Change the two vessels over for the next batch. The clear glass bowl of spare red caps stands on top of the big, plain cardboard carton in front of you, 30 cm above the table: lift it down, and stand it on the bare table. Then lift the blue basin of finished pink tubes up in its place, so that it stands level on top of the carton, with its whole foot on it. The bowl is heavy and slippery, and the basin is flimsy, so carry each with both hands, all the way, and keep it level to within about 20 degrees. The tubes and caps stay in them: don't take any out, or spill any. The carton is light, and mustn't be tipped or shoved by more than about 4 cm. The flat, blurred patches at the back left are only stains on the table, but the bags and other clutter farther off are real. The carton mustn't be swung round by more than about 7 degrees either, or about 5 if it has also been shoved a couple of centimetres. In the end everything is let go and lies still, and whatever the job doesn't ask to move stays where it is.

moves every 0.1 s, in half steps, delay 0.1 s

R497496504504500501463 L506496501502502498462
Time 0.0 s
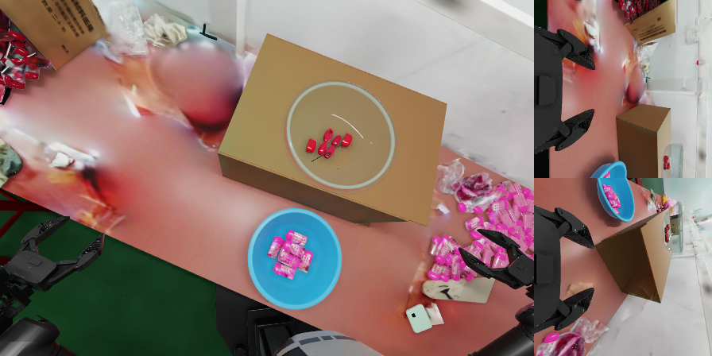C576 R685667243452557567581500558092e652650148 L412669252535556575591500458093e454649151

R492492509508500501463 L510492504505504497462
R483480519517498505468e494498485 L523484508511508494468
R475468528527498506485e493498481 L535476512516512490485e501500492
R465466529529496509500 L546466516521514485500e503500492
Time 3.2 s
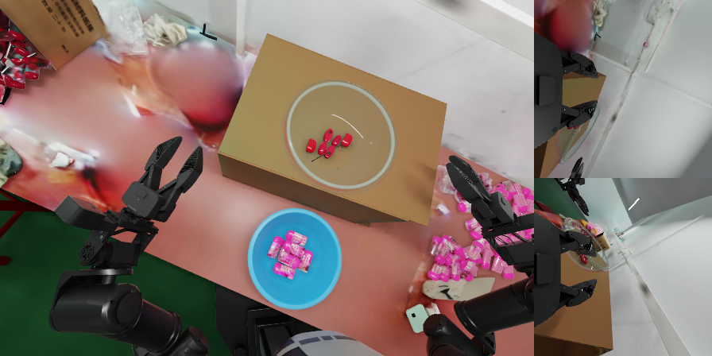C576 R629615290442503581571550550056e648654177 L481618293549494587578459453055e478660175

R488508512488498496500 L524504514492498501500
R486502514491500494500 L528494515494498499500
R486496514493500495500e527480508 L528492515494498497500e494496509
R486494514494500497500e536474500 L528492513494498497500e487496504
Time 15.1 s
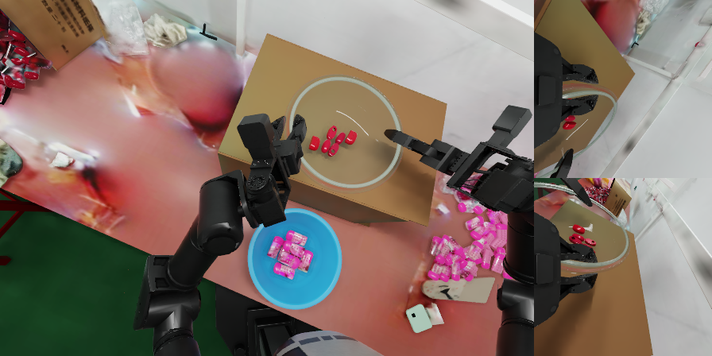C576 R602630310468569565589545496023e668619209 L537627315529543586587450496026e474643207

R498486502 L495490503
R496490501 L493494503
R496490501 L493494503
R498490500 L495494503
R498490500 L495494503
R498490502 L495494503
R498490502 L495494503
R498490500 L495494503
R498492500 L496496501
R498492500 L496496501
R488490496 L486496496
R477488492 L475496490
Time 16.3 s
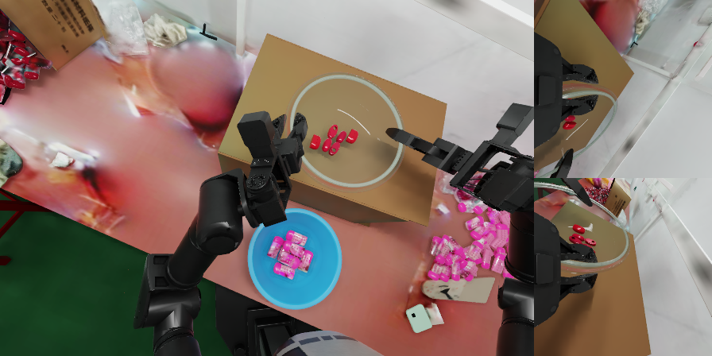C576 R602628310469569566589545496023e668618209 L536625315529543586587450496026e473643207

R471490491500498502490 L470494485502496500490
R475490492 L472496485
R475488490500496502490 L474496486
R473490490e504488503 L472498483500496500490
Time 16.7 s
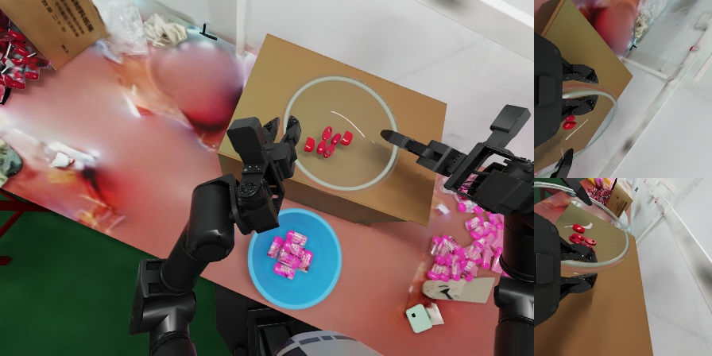C576 R598628308468569565589545497023e667619210 L532625312528542586587450496026e471643205

R471490489e506488503 L470498483
R472490487502496500490 L472498483500496500490
R471490489 L472498483
R471490489 L470500485500496500490
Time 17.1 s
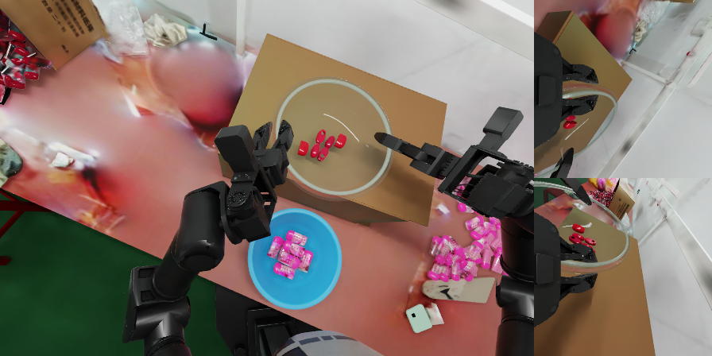C576 R592628306467569564589545498023e667618211 L526624308526542587587450498026e467644201

R471490489502496502490 L470500485
R475490490e504488503 L476500486500496500490
R475490490e506486503 L474500486
R474490488500496502490 L474502484502496500490
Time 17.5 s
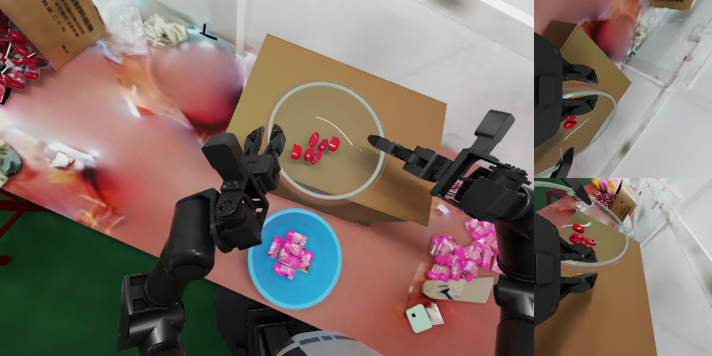C576 R588628304466569564589545500023e666618212 L522624305525542587587450500026e465645198

R472492487 L472502483502494500490
R474492488502496502490 L472502483
R472492487 L470502483
R470492487500496502490 L470504483500496500490
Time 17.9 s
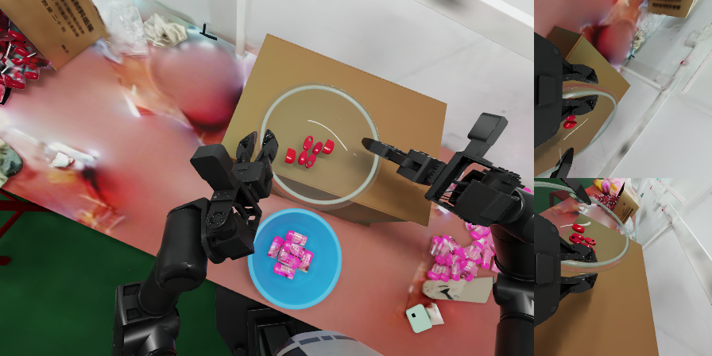C576 R583628302464569563589545502022e665618213 L517624302523542588587450501026e462646194

R470494485500496502490e501486506 L470504483
R476490488e508482503 L474502484500496500490e477494480
R476490488502496502490 L476500484500496500490e475494480
R474492488502494502490 L474502484500494502490
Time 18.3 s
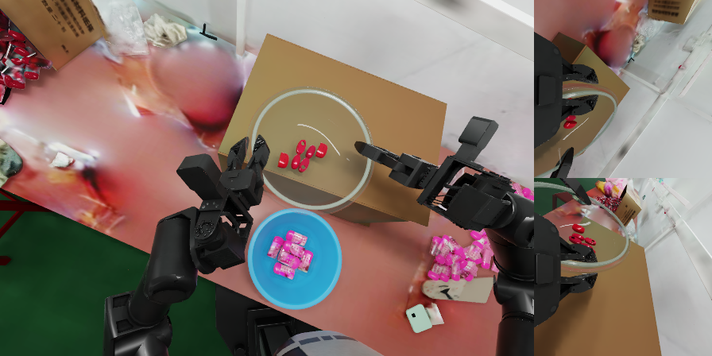C576 R579628299463569563589545503022e665617214 L513624298522542588586450503026e458646189

R474492488 L472502483
R472492485 L471502481
R470492485500496500490 L471502481500496500490
R472492485500494500490e500486510 L471504481500494500490
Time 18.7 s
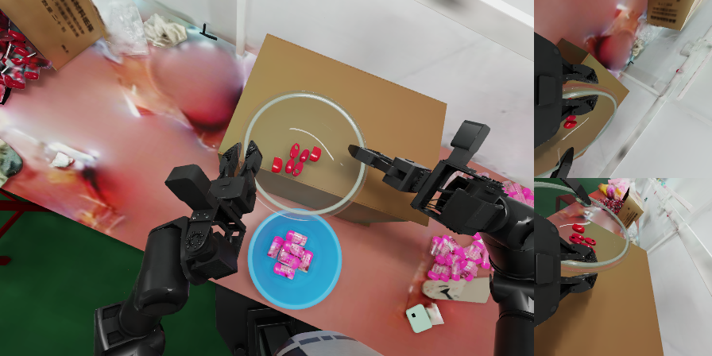C576 R574629297462569562589545505022e664617215 L508625295520542589587450504026e455645185

R474490488e503482507 L473502481
R476492488 L476502484e479492476
R476492486502496502490 L476502486500496500490e478490476
R476490486 L475502482500494502490
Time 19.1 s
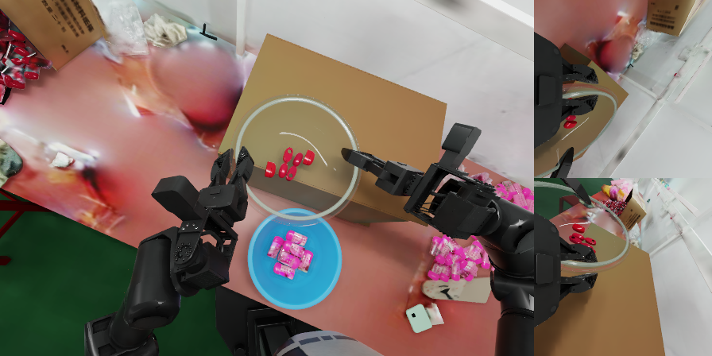C576 R570629295461569561589545507022e663616217 L504625291518542589586450506026e452645180

R474492486500496502490 L473502481
R472492485500494502490e499488508 L471502481500496500490
R472490485e501484508 L473502481500494500490
R474490486 L473500479
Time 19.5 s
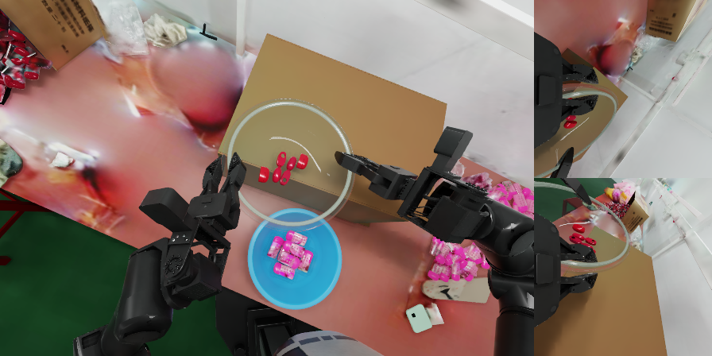C576 R565629292459569560589545509022e662616218 L500625287516542590586450508026e450645175

R472492483500496502490 L473502479
R476492488 L476502484500496500490
R478492488502496502490 L476502484500494502490
R476490486e501486508 L475500482e486492471
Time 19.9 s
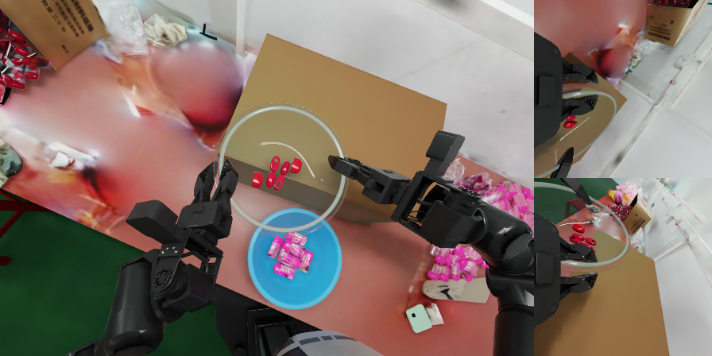C576 R562629290458569559589545510022e660616219 L496625284514542590586450510026e448644170

R474490486502494502490e500482510 L473500479500496500490e485490467
R474490486502494500490 L475502480500494500490
R474492484 L475504480
R474492484500496502490 L473502479500494500490
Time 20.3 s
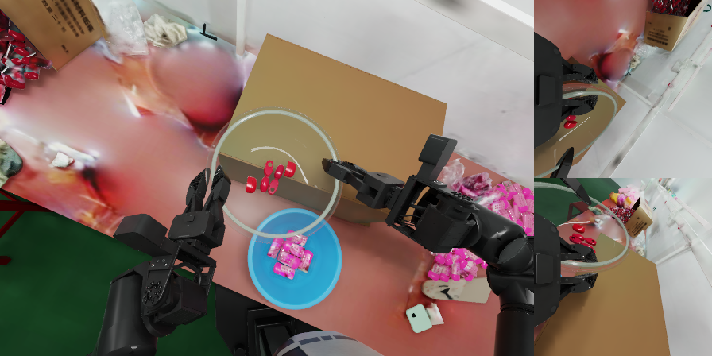C576 R557629287457569558588545513022e660614221 L491625279511542590586450512026e447644164

R474492486e496488510 L473502479
R478492488500496502490e498484510 L477502482
R478492486500494500490 L479502482500496502490
R478492486 L477502480500494502490
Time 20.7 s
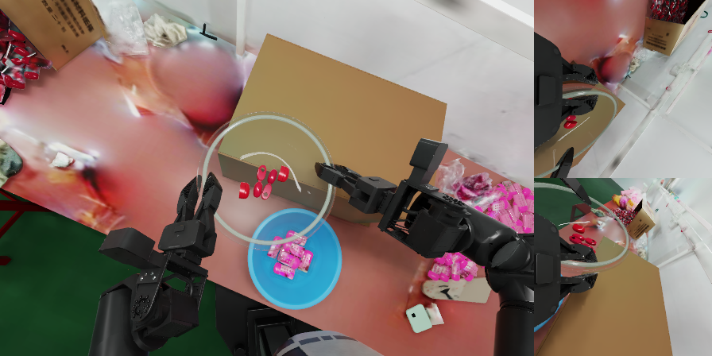C576 R553628285455569557588545515022e658614223 L487625275510542590586450514026e447644158

R476494484500496502490 L475504478498494500490
R474494484502496502490 L475504478498494500490
R474494486502496502490e496486510 L473502479
R474496484500494502490e496482510 L473504477500494500490
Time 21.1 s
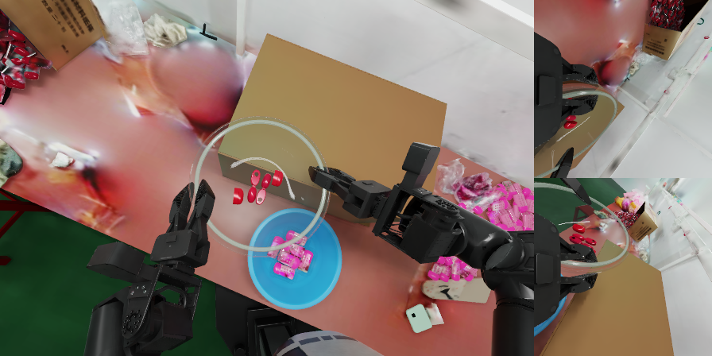C576 R548629282454569556588545517022e656614224 L483625271507542590585450517026e448644153

R476494484 L475502478
R480494487 L479504482500496500490
R478494486500496502490 L476504484500494502490
R476496486 L477504482500494500490
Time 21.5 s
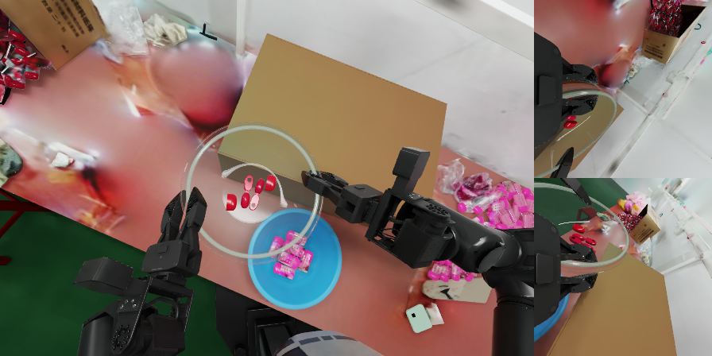C576 R544629280452569555587545519022e654612226 L480625267505542591585450518026e450645147

R474496486500496500490e492486511 L473506479
R474498486500494500490e494482511 L473508479500494500490
R476496486 L473506479500494500490
R474498486500496502490 L473506477500494502490
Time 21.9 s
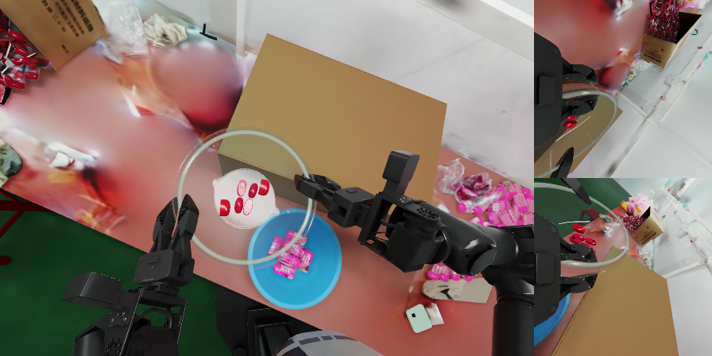C576 R540630278451569553587545522022e652611228 L475626263503542591584450520026e453646142

R474498486502494502490 L473506479500494502490
R478498488 L479506482e521510485
R478502488 L478512484498496500490e525512486
R478506488500496502490e492490509 L476516484498494500490
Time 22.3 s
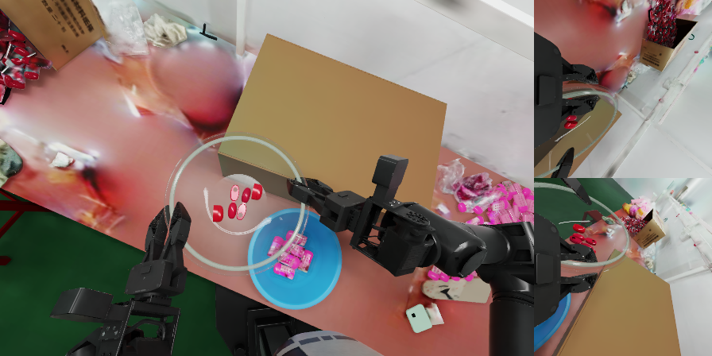C576 R535631276450569553586545524022e650612229 L472627259500542591584451522026e457647138

R478510486e495488507 L476518484
R478510486500496500490 L476518484500496500490
R476510486 L474518484500494500490
R474510488500496502490 L475518482500494500490
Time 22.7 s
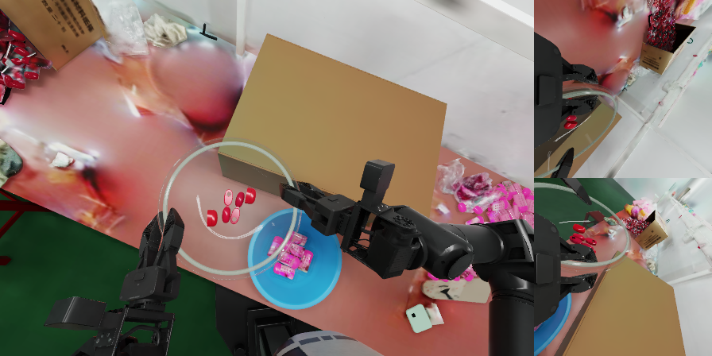C576 R532634274449569552586545525022e648612230 L468630257499542591584451524026e461649134

R474510488 L475518482
R480508489498496502490 L478516484498496500490
R479510491 L478518488
R477512492 L475520492e522506491
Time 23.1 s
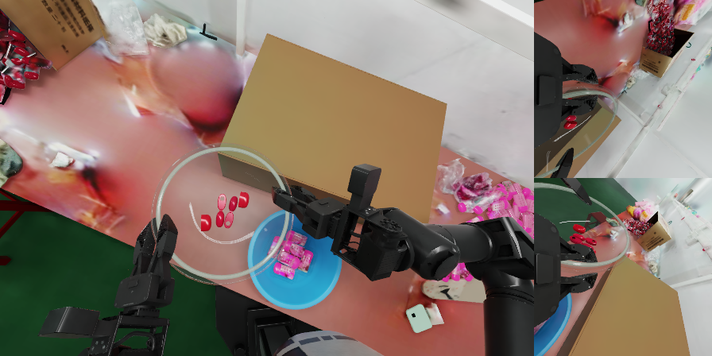C576 R528637272448569550585545527022e645613231 L464633253497542591583451525026e466650130

R475514492e485498508 L471522491e522506491
R475514492e485496508 L473520492
R475512492 L473520492500496500490
R475512492 L473522492
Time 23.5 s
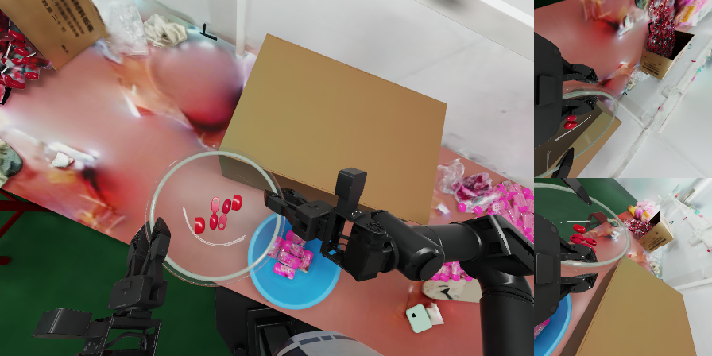C576 R523641271447569550585545527022e642614232 L460637252497542591583451526026e469651129

R475514492500498500490 L473522492
R475516492 L473524492e508492477
R477516492 L475524492e504488476
R477518492 L475526492
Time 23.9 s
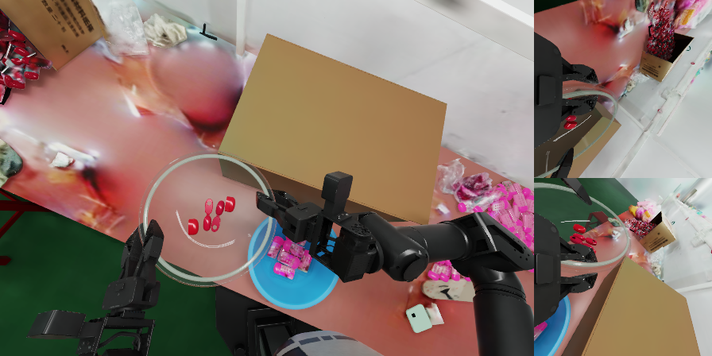C576 R519644270447569550585545528022e638616233 L456640251496541591583451526026e472651127

R477518492 L475524494
R477518492 L475524494
R477518494 L475524494e505490481
R483512495 L481518495e500486478
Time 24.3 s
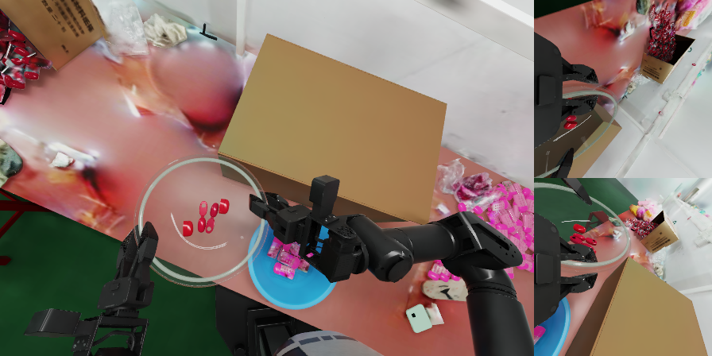C576 R515648269447569550585545528022e635619233 L452645250496542591583451526026e473651125

R485514494 L481520495
R483516495 L478524496
R481520493 L478528496
R481520493 L476528496e499486480
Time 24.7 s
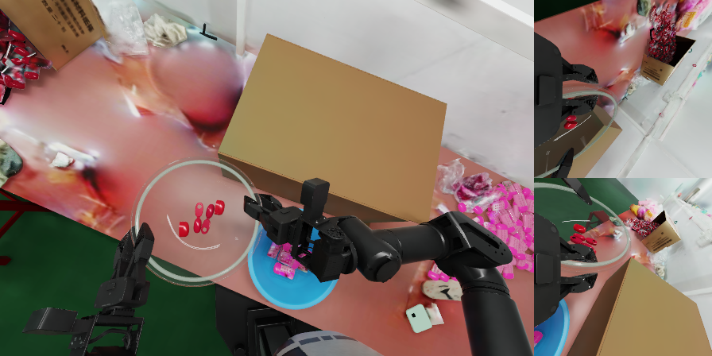C576 R512653268448569550585544528022e632621233 L449649249497542591583451526026e474649122

R479520495 L476528496e494480475
R479522493 L477528494
R481520493 L479526495
R485520495 L482526499
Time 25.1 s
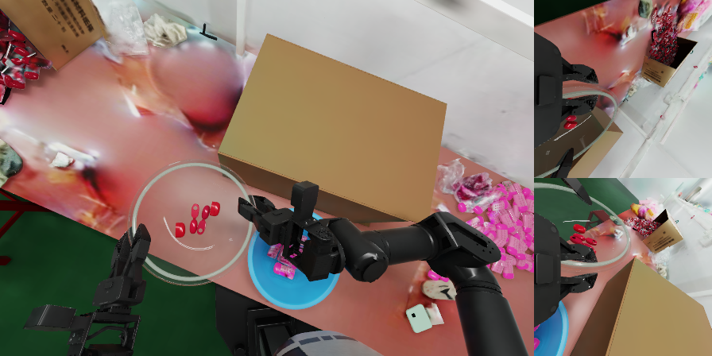C576 R509657268447569550585545528022e629623233 L446653249497542591583451526026e474647119

R486522498 L484528501e494486485
R486524498500502502490 L484530501e491482480
R486524498 L484532499
R488526498 L486532500
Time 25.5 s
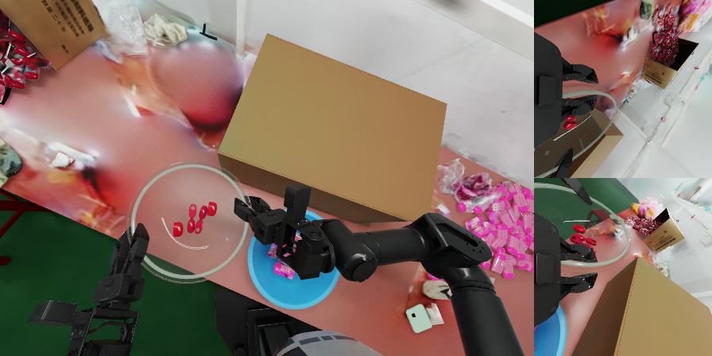C576 R506663267448569550585545527022e627626232 L443659249496542591583451526026e474646117

R488524500 L486530502
R488524500 L486530502e487486490
R490518500 L486526502e484482487
R490520500 L488528500
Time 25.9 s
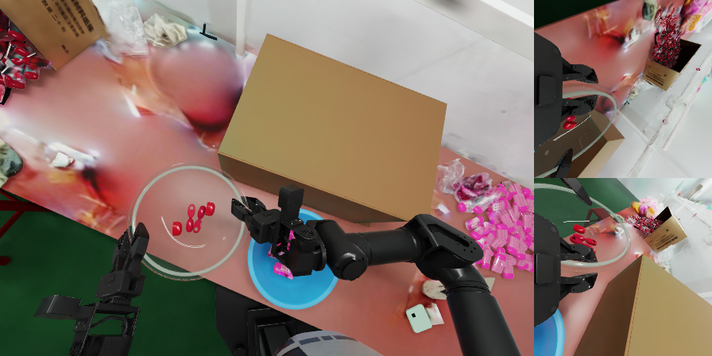C576 R504668268448569551585545527022e625628231 L441665250496542591583450526026e473645116

R490524500 L488530502
R489526502 L488530502
R489524502 L488530502e489490494
R489524502 L488528502e485488494
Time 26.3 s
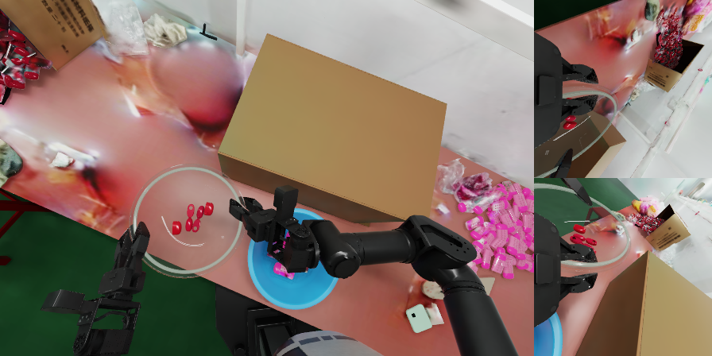C576 R503673269448568551585545527022e624630230 L440670251496542591583450526026e473644116

R490526500 L488532500
R490526500 L488532502
R491520503 L488526502
R491518503 L489524502
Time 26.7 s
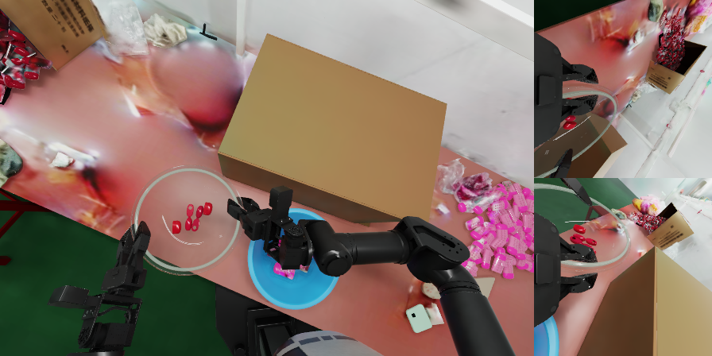C576 R501679269448569550585545527022e622632229 L438676251496542591583450527026e471643115

R491520503 L488524502e486492498
R491524503 L488528502e486490498
R489526502 L488530500
R491526503 L488532500
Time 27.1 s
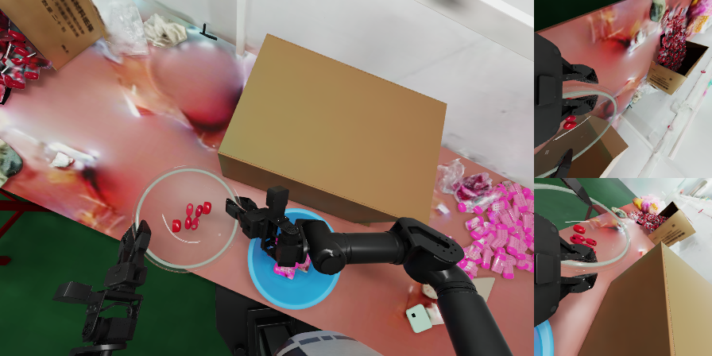C576 R500684270448569550585545527022e620633228 L437681252496542591583450527026e470643116

R491526503 L489530502
R491524505 L489528502
R493520505500498502490 L490522500
R491518505 L490522500
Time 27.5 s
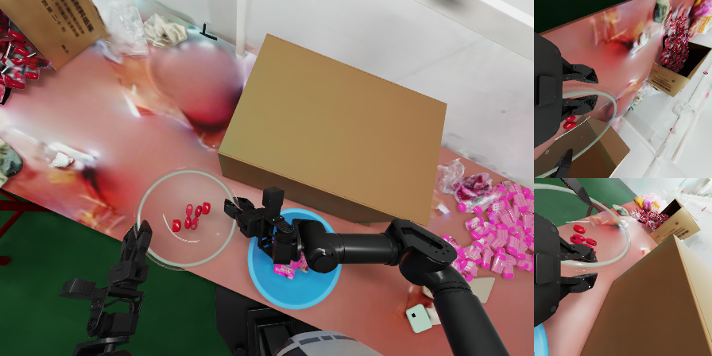C576 R499690270447569550585545528023e618635227 L436687252496542591583450527026e470644117

R489520504e489514490 L488524502e489496502
R489524504e488516488 L486528502e487496504
R489526502 L486528500500498500490
R489524504 L486528500
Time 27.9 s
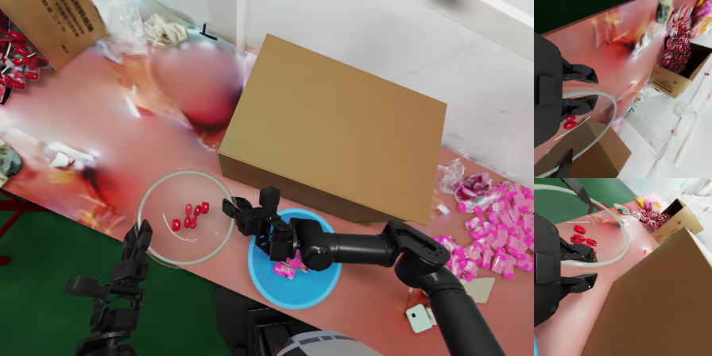C576 R497695271447569550585545528023e616637225 L434693252496542591582450527026e469644118

R489524506500498500490 L486526502
R491522505 L488524502
R491520505 L488522500500496500490
R493518503 L490520500
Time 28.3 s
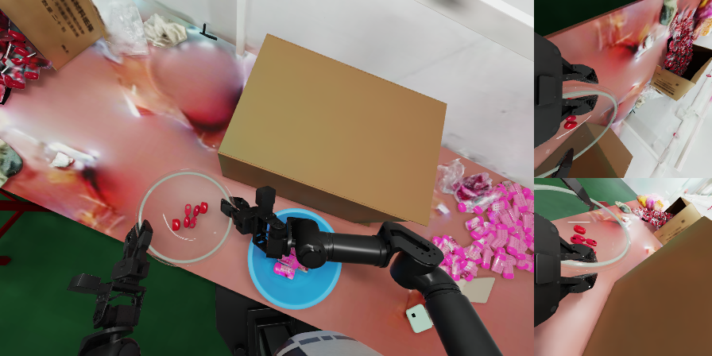C576 R495700272446569549584545529023e614638224 L432698252495542590582450528026e469645119

R495516503 L492518501e493498503
R495516503 L492516501e491496503
R496514501 L492516501
R496514501 L492514499
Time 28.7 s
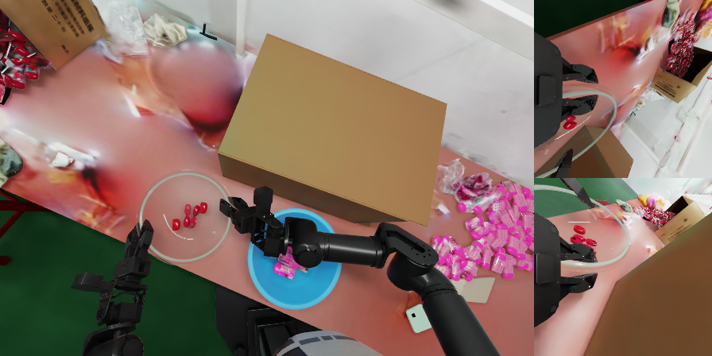C576 R494704272446569549584545529023e612639223 L432702252495543590582450528026e469646120

R495510503 L492510501
R497508504 L494508501
R497508504 L493508503
R497508504 L494508501
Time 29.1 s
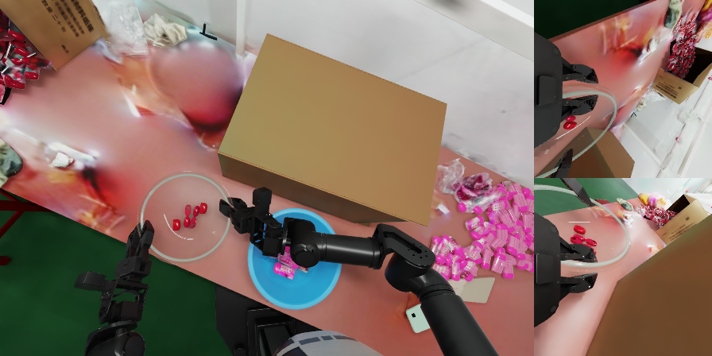C576 R494707272446569549584545529023e611640223 L431705252495543590582450528026e469646121

R497506504 L494506501
R497504504 L494504501
R497504504 L494504501
R497504504 L494504501
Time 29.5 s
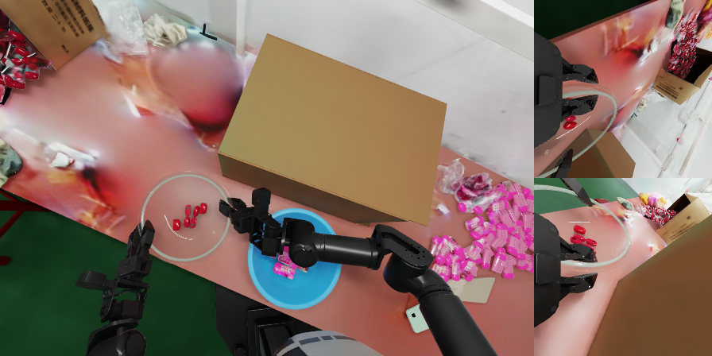C576 R494709272446569549584545529023e611640222 L431706252495543590582450528026e469647122

R499504504 L496504501
R499504504 L496504501
R499506504 L496506501e492496499
R499506504 L494506501e492496501
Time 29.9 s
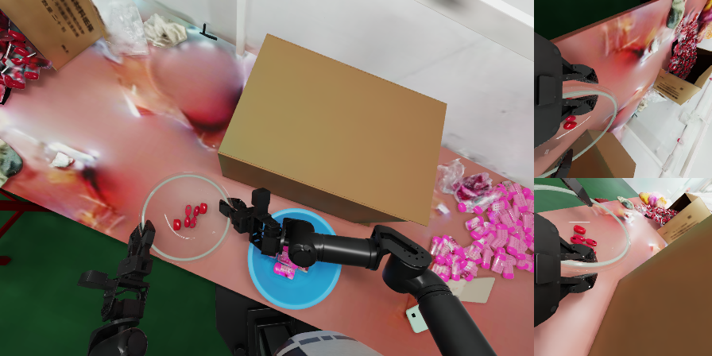C576 R493710272446568549584545530023e610641222 L431708253494542591582450528026e469647122

R500508500 L496508497
R500510498e500510490 L497512495
R502510498e500510490 L499512496
R503510496 L499510496
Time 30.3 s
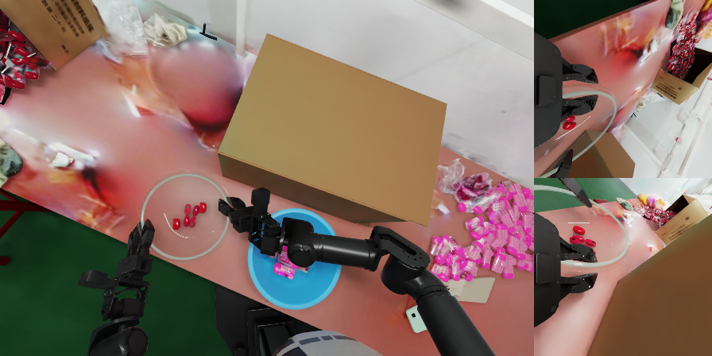C576 R493710273446568550584546530023e610642221 L430708253494541591582450528026e468647123

R503510496 L499508496
R503510496 L501508494
R505510495 L501508494
R505508495 L501508494
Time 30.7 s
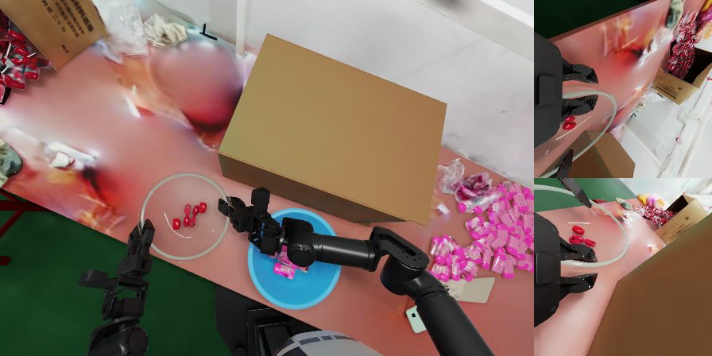C576 R493710273446567550584546529023e609642220 L430708253494541591582450528026e468647123

R503508494 L501508496
R505510495 L501508496
R505508495 L501508496
R503508494498498500533 L501508494498500500530
R505510495498498500533 L501508494498500500530
R504506499498500500529 L501506496498500500526
R502500502500502500512 L502502498500500500511
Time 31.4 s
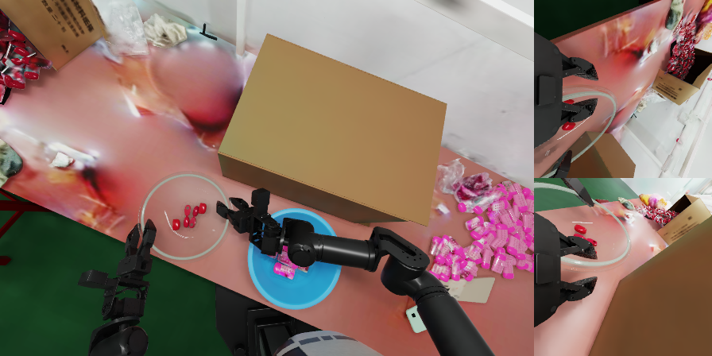C576 R493712272445568549584545531048e610642220 L430709253494542591582450529048e468647123

L504502499
L504504499
L505504497
L507504497
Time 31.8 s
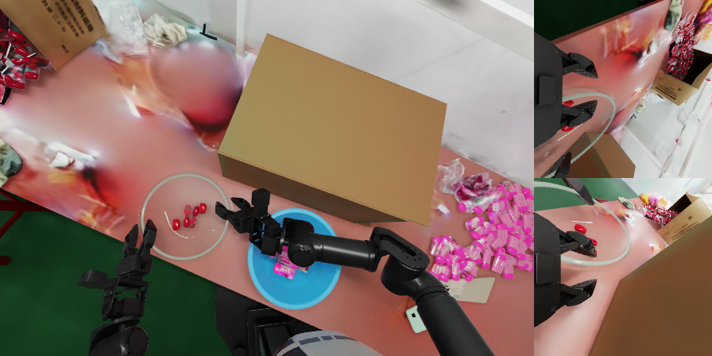C576 R493712272446568549584545530055e610642220 L429709253493542591582451529054e469647122

R504490501 L503494494
R510482500 L500486490
R522460500 L493468479
R531442499 L487454469
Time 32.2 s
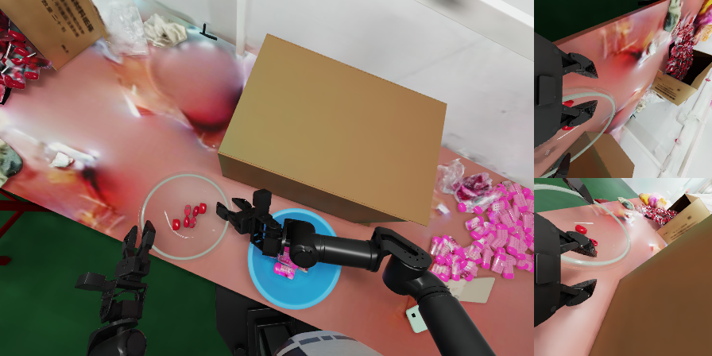C576 R496709271446569549584545530055e613641221 L429706251493541591582450529054e468645120

R533432499 L481448467
R533432497 L483448467
R524450500 L490462474
R514466502e520498499 L493476483
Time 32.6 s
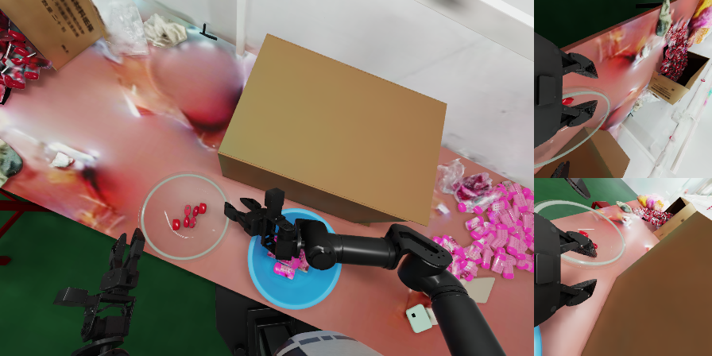C576 R502697271446568549584545530055e621639223 L424696245493541591582450529054e467640115

R506484501e509504495 L502492490
R502492502 L505498497
L506500499
L506502499
